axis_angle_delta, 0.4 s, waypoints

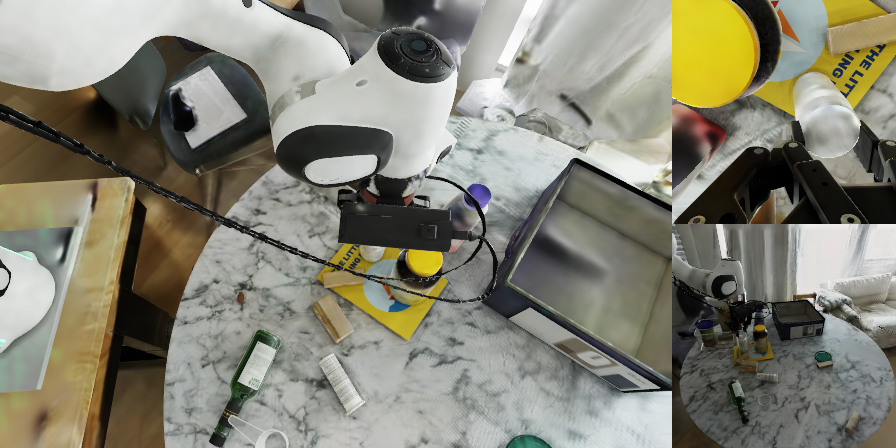R 653 55 110, 1 0 -100, -99 17 -1, 41. Camera 561 -215 661, 4 45 -89, 100 -7 0

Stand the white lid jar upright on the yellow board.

position: -0.1 0.0 0.1; rotation: -0.12 0.45 0.89 0.6; gripper: 5.7
